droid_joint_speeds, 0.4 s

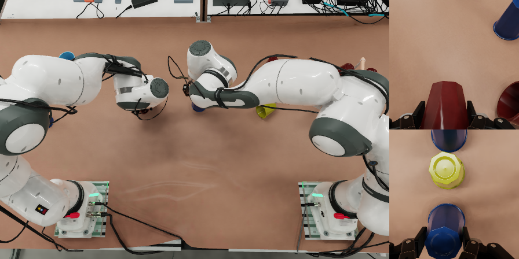R joints 53 38 -1 -92 1 130 59, 430 20 89, 0 0 -100, -15 -99 0, 54. L joints -30 16 -8 -136 48 136 -138, 423 303 56, 26 44 -86, 86 -51 0, 63. Camera -52 24 1048, 33 2 -94, 0 -100 -2

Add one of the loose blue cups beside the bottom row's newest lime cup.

[0.01, 0.00, -0.01, 0.00, 0.00, 0.00, 0.00, 0.83, 0.00, 0.00, 0.00, 0.00, 0.00, 0.00, 0.00, 0.74]
